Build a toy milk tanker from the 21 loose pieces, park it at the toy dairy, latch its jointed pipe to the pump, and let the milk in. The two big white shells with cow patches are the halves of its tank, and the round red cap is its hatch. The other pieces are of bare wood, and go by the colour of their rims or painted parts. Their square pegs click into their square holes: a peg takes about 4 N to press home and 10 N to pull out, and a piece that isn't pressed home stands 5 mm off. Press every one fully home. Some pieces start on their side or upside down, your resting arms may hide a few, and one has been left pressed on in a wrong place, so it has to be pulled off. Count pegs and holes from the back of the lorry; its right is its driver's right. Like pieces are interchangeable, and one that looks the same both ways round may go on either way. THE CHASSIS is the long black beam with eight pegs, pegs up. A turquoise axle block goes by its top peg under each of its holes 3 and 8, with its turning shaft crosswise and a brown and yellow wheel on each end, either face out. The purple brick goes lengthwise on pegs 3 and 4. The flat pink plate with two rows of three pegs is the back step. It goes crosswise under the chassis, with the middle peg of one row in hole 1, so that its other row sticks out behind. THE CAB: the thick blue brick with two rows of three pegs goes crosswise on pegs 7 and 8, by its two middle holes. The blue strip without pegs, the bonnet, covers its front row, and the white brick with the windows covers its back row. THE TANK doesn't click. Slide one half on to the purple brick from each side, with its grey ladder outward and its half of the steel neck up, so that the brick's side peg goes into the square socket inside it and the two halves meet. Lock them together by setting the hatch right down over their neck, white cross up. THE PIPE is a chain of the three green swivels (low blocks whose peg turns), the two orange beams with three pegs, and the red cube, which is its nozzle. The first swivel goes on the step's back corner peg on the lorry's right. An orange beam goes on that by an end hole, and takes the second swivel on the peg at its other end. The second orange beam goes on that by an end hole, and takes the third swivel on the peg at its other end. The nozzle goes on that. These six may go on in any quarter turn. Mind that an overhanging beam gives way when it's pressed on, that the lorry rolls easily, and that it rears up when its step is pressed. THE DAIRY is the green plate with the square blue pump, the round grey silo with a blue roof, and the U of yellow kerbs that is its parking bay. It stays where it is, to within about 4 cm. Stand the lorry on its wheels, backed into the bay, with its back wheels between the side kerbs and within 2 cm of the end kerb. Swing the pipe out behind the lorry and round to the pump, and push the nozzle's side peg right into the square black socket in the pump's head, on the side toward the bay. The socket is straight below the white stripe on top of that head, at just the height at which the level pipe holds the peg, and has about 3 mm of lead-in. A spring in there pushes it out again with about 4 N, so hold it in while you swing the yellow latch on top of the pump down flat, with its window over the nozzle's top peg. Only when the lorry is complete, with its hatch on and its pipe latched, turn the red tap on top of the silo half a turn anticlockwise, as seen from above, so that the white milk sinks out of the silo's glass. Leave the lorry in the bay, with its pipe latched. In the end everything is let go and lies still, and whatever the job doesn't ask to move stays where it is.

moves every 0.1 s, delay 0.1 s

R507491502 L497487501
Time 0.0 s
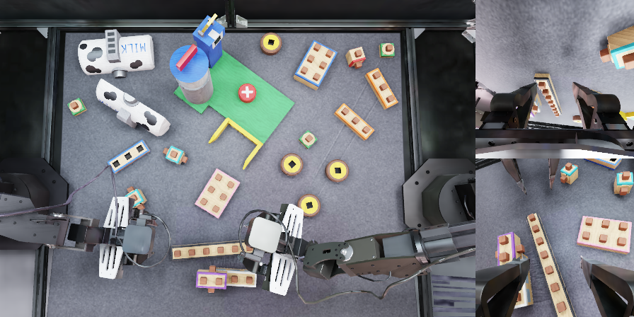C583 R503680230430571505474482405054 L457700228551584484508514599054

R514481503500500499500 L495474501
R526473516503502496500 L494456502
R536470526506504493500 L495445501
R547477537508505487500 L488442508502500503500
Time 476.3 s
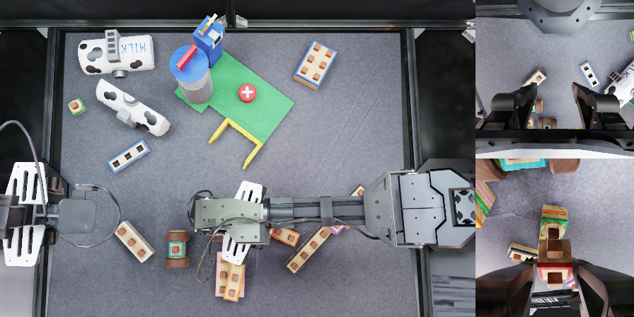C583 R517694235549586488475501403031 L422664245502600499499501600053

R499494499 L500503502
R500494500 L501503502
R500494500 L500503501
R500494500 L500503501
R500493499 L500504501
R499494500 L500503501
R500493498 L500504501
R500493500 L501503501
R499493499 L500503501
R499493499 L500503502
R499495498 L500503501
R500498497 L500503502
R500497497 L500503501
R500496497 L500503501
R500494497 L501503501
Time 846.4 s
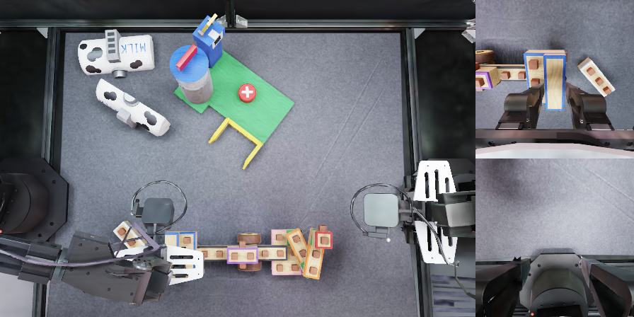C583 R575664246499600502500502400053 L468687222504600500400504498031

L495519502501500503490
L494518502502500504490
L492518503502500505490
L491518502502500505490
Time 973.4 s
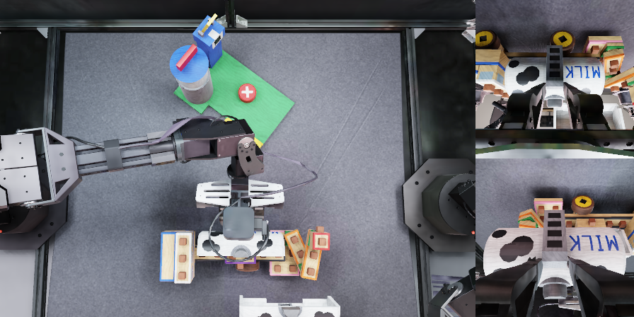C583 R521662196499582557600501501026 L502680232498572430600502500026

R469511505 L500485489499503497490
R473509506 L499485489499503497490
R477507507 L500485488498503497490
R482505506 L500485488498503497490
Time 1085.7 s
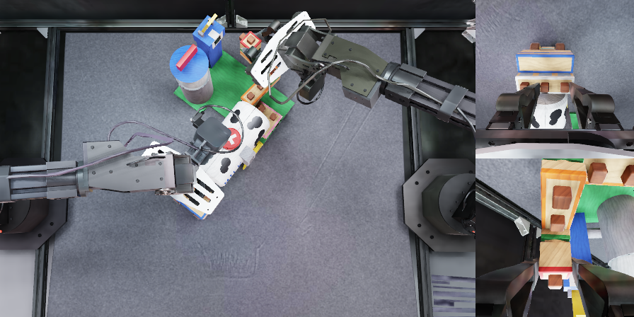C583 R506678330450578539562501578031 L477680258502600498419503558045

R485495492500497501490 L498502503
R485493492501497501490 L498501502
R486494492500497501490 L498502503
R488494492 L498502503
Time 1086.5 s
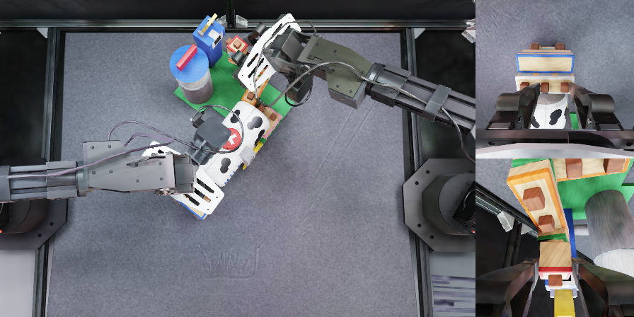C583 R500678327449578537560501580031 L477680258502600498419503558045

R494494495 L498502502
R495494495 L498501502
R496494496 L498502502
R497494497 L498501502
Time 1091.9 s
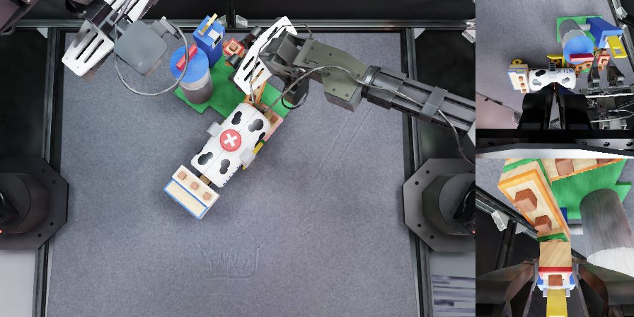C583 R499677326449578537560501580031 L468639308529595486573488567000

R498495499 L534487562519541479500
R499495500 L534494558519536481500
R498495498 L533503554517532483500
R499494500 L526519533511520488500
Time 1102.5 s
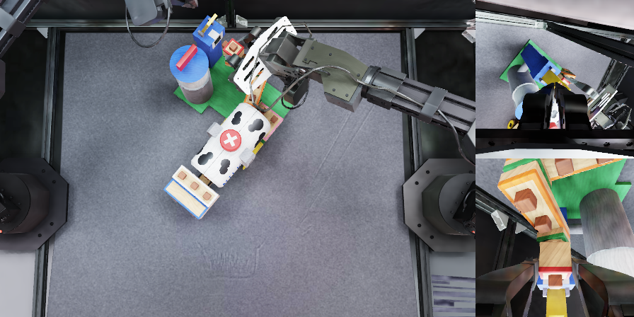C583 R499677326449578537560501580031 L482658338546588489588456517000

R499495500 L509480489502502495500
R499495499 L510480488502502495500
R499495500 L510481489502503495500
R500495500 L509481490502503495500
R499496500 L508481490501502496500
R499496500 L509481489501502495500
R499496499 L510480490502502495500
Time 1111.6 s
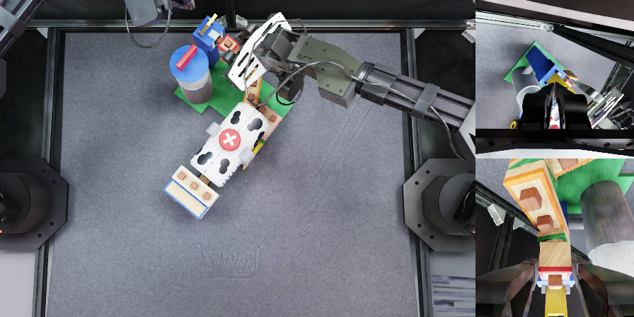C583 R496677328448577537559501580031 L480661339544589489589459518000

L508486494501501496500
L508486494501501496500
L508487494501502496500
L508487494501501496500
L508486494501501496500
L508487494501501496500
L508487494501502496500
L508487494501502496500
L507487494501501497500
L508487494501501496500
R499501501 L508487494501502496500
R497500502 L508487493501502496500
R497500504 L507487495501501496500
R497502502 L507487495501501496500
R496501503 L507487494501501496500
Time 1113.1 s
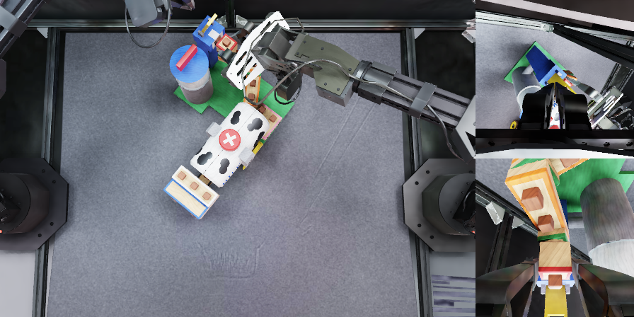C583 R495677328448577536559502580031 L480661339544589489589459518000

R496500503 L508488494501502496500
R498502502 L508487494500501496500
L508487494501502496500
L508486494501502496500
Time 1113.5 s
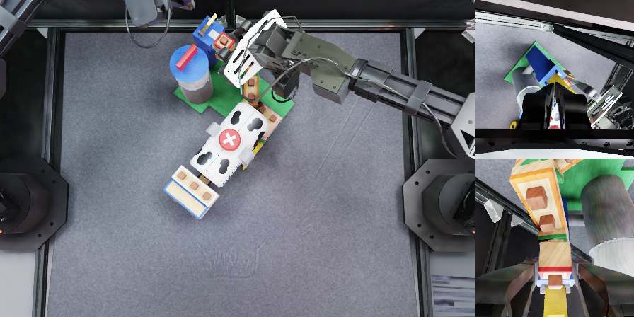C583 R494677329448577537559502581031 L480661339544589489589459518000

L508486494501502496500
L508486495501501496500
R500502499 L508487495501501496500
L509486494501502496500
L508486494501501496500
L508486495501501496500
L509486494501501496500
L509486494501502496500
L509486495501501496500
L509487494501501496500
L509487495501501496500
L509487494501502496500
L508487495501501496500
L509485495501501496500
L508486495501502496500
L509485495501501496500
L509487495501501496500
L510486494501501496500
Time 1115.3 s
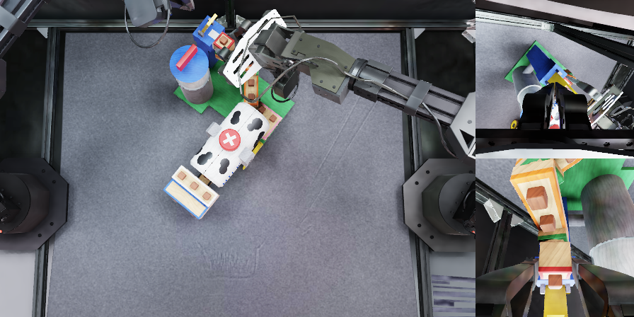C583 R494677329448577537559502581031 L480661339543589489589459518000

L508487495501501496500
L509487495501501495500
L509487495501502496500
L509486494501502496500
L509486494501502496500
L509487495501501496500
L509488495501501496500
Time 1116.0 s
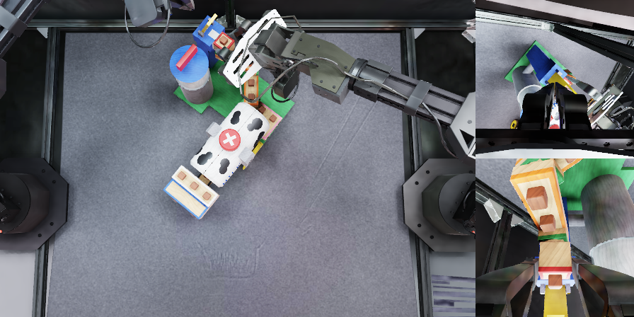C583 R494677329448577537559502580031 L480661339543589489589459518000

L509487495502501496500
L508487495501501496500
L508488495501502496500
L508487494501502496500
L508486495501501496500
L508488494501502496500
L508487495501502496500
L508486495501501496500
L508487494501501496500
L508487495501502496500
L508488494501501496500
L508487494501501496500
R499499501 L508488495501501496500
R497497502 L508487493501502496500
R498500501 L507487494501502496500
R497499500 L508487495501501496500
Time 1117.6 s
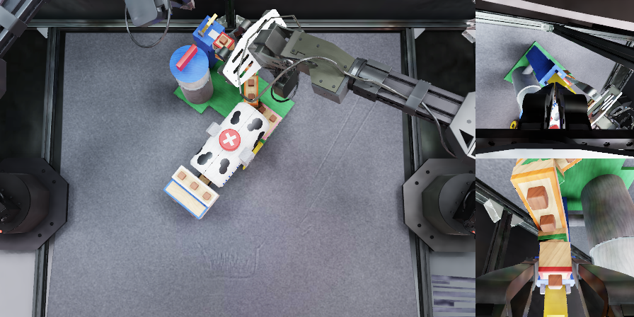C583 R494677329449578536559502580031 L480661339544589489589459518000

R498499501 L508487494501501496500
R498499501 L508487494501501496500
R498499501 L507487494501502496500
R498499501 L508487494501502496500
L507487494501502496500
R499499502 L508487493501502496500
L509487493500501496500
L508486492500502496500
R498498502 L508486494501501496500
R498499501 L509487494501501496500
L509487495501501496500
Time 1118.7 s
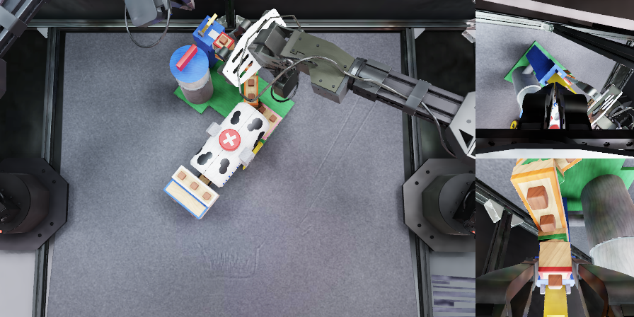C583 R494677329449578536559502580031 L480661339544589489589459518000

L508487494501502496500
L507486495501501496500
R498499501 L508486494501501496500
R498499501 L508486495501501496500
R499500502 L508487495501501496500
R499500502 L508486495501501496500
R498499501 L508486494501501496500
R498499501 L508488495501501496500
R498498501 L508487494501501496500
R499499502 L508488494501502496500
L508488495501501496500
L508487494501501496500
R498499501 L509487494501501496500
R498498502 L508487494501501496500
L507488493501502497500
R498499500 L508488494501502496500
R499500501 L508486492501502496500
L507487494501501496500
L508487494501501496500
L508487493501502496500
R498499501 L508488494500502496500
L508487493500501496500
R499499502 L508487494501501496500
R499499502 L508487494501501496500
R499499502 L508488494501502497500
L508486494501502496500
L508486494501501496500
R498499500 L508487494501501496500
L509487494501501496500
L510489492501502496500
R498499501 L513491489501502495500
R498499500 L512491489501502495500
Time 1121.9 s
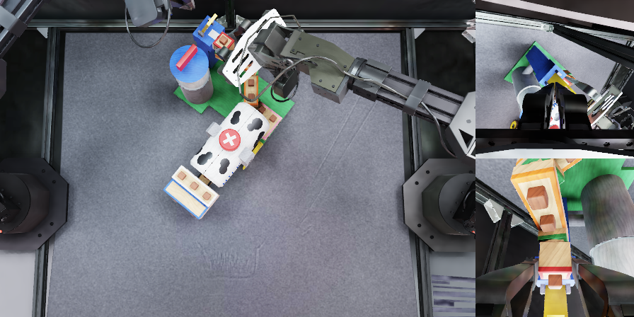C583 R494677329449578536559502580031 L480662339544589489589459518000

L513489487501503495500
L515486485502503494500
L516486485502503493500
L516485485502503493500
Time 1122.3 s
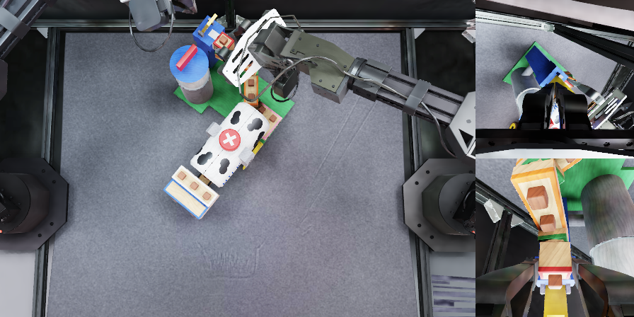C583 R494677329449578536559502580031 L481665338544589489589458518000

R498499500 L516485484502503494500
L514482485502503494500
R499499502 L513482486502503494500
L511481489502503494500
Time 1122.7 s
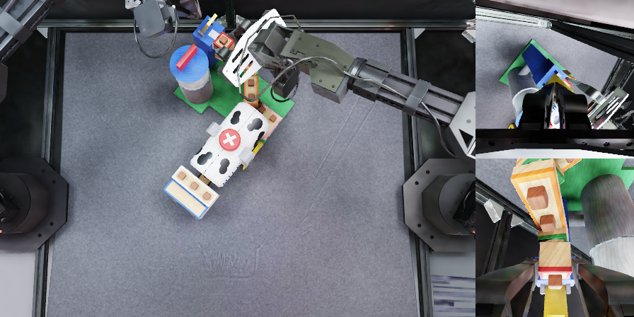C583 R494677329449578536559502580031 L483666336546588489588457517000

L510481488502503495500
R498499501 L510481490502502495500
L510481490502502495500
R498499500 L510481490502502495500
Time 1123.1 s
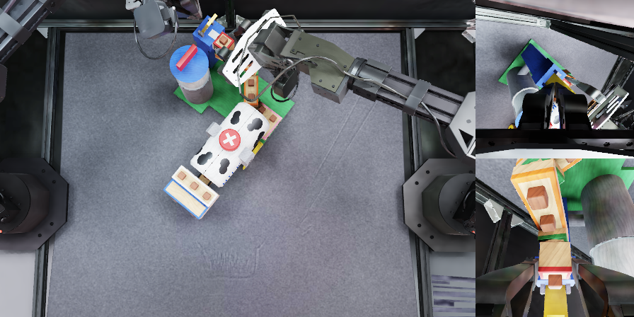C583 R494677329449578536559502580031 L483666336546588489588456517000

R498498501 L509481489501502495500
L509481490501502495500
L510480490502502495500
L509481490502502495500
R498499500 L510482490502502496500
R498498501 L510480490502502495500
L509481491502502495500
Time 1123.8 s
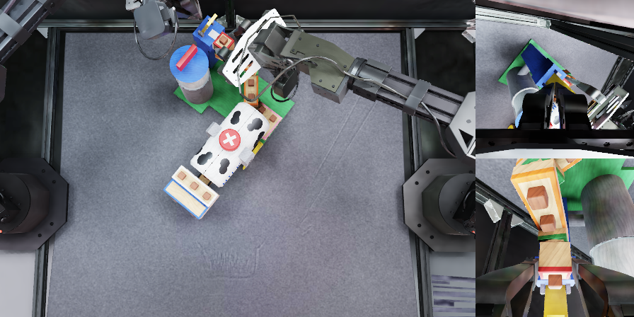C583 R494677329449578536559502580031 L483666336546588489588456517000

R498499501 L510481491502502495500
R498499500 L511481489501503495500
L509482490501502496500
L509479491502502495500
L510480491502502495500
L510481491502502495500
L509482491502502496500
L510481491502502495500
L510481490502502495500
R498499501 L500500500500500500500
hold
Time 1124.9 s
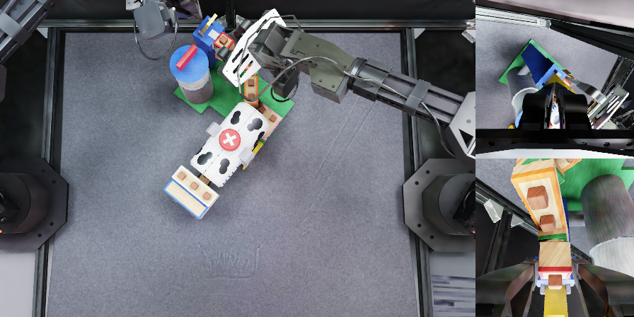C583 R494677329449578536559502580031 L482666336546588489588456517000

L502498499
L505493497
L506493495
R499499502 L507492495500501497500
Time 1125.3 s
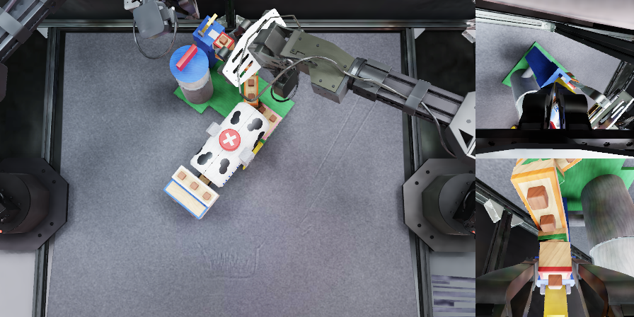C583 R494677329449578536559502580031 L481668337544589489589458517000

L507492495500501497500
R498499501 L508482492501502495500
L509471490502504492500
L511468488501503493500
L514465486502502494500
L518470485502502494500
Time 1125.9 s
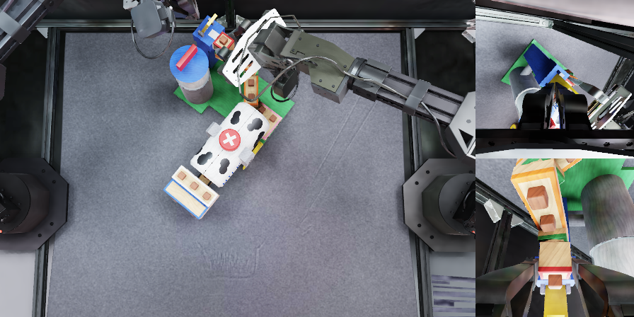C583 R494677329449578536559502580031 L482665336545588488589457517000

R498499501 L520472484503502494500
L522477482502502495500
R499499502 L523478482503502494500
L522483483503502494500
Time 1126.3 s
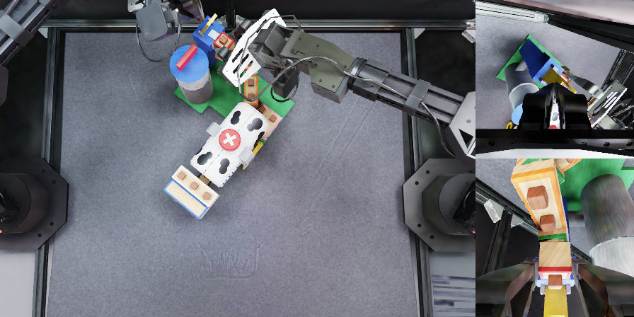C583 R494677329449578536559502580031 L485664333546588488589456516000

R499498502 L521488484502501495500
L518493484501501495500
L517495483501502496500
R498499500 L516494484501502496500
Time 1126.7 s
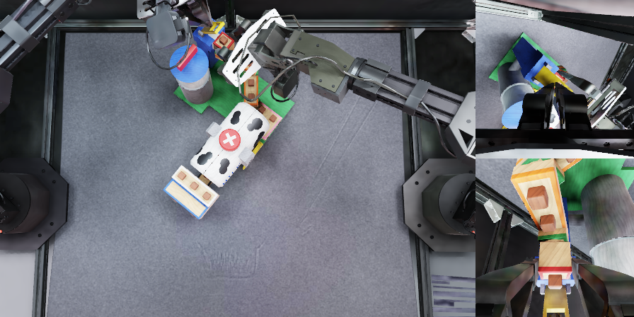C583 R494677329449578536559502580031 L489666332546588489588455516000

R498498500 L513492486501502496500
L512494488501502496500
R498499500 L512493487501502496500
L511491489501502496500
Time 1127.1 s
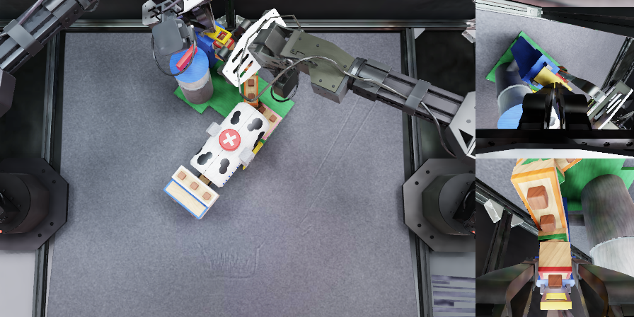C583 R494677329449578536559502580031 L490669331546588490588456517000

L511491490501502496500
L511493489500503496500
R498498500 L510492490501502496500
R499499502 L510492489500502496500
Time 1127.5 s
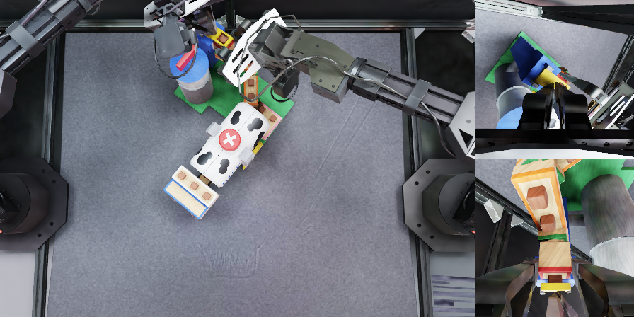C583 R494677329449578536559502580031 L490671331546588490588455516000

L511489489500502495500
L509488489500502496500
R499499502 L509489490500502497500
L508488491500502496500
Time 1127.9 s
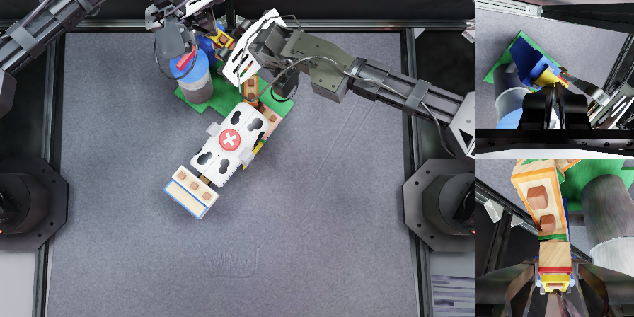C583 R494677329449578536559502580031 L490671331547588490588455516000

R498499501 L509488490501502497500
L509489491501502497500
R498499501 L509489489500503497500
L509488491500502496500
R499500502 L508488491500502497500
R499498502 L508489491501502497500
R498499501 L508488491501502496500
L509489489500502497500
R498498501 L508488491500502497500
L508488491501502497500
L508490491500502497500
L509492490500502497500
L509495490500502497500
L509496490500502497500
L508495490500502497500
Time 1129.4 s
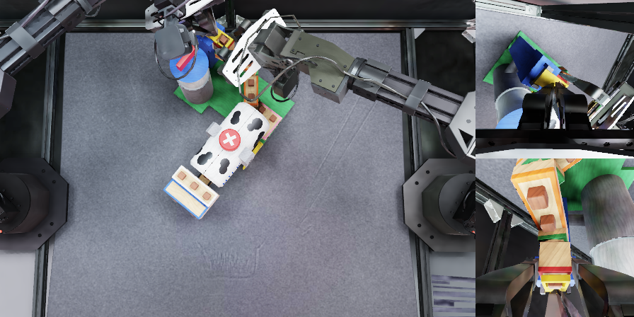C583 R494677329449578536559502580031 L490671331548587490587454516000

R499498501 L509496490500502497500
L509496491500502497500
L508496490499502498500
L508496490
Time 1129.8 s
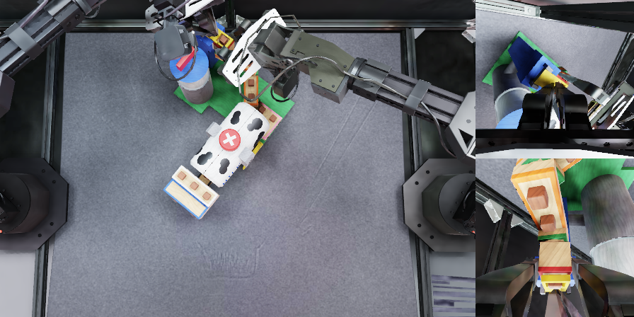C583 R494677329449578536559502580031 L490671331548587491587453516000

L508495491
L508495491
R498499500 L508496490
L508496490499502498500
R498498500 L507496491
L508495490
R499498501 L508495491
L508496490
L506483491
L506469492
L502456496
L499449499501501497500
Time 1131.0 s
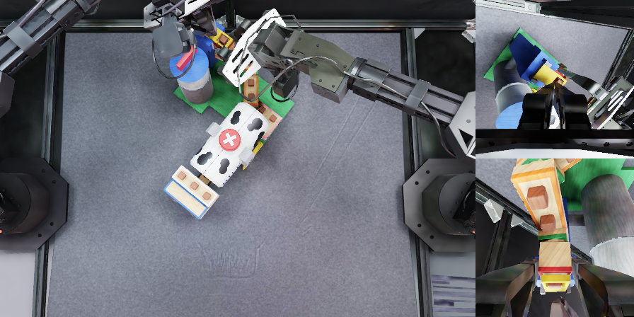C583 R494677329449578536559502580031 L490666329547588488588455515000

L499454499502501496500
L492455501502500496500
R500500500 L485453503502499496500
R500499500 L482450503502499496500
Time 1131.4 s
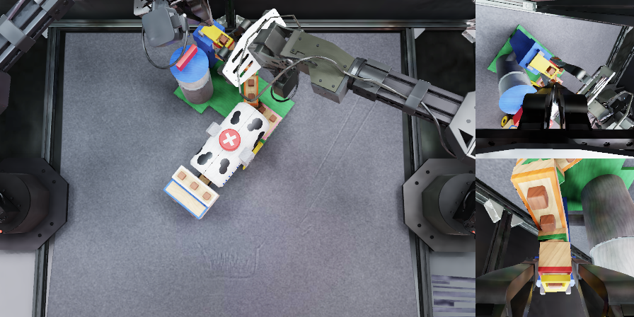C583 R494677329449578536559502580031 L487656330546588487589456515000

R501499499 L482450501503500495500
R502499499 L484457498503500496500
R502500499 L486460496502501495500
R502499498 L489465496502501495500
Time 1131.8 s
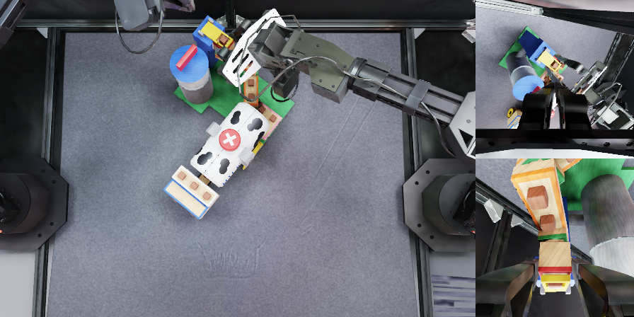C583 R494677329449578536559502580031 L480647331546588487589456516000

R502499498 L492468496503501495500
R503501498 L495473495503501495500
R503500497 L495473495503501495500
R503499497 L496474494503501495500
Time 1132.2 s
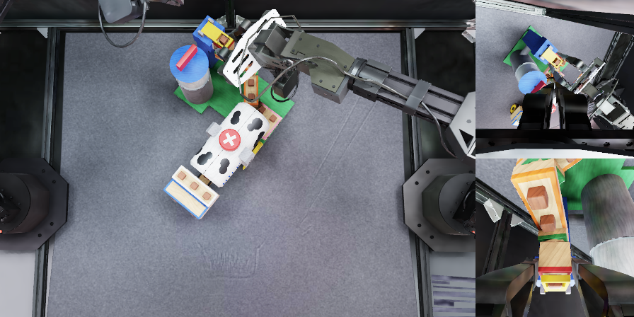C583 R494677330448577537559502580031 L477643331546588488588456516000

R504499497 L495477494502501496500
R504499496 L495476494502501496500
R504500496 L498481494502501496500
R505499496 L499483495503501496500
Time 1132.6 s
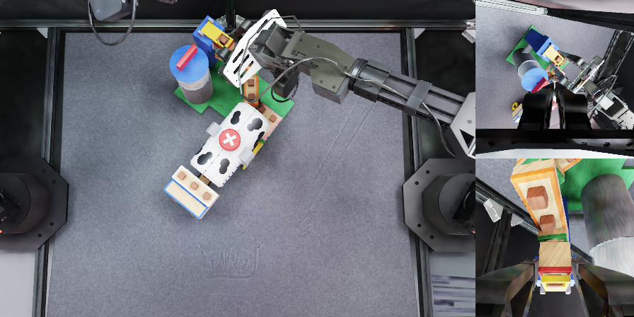C583 R494677329448577537559502581031 L474641331546588488588456516000

R505500496 L499485495502501496500
R505499496 L499487494502501496500
R504499497 L501487495502501496500
R504500497 L501485496502500496500
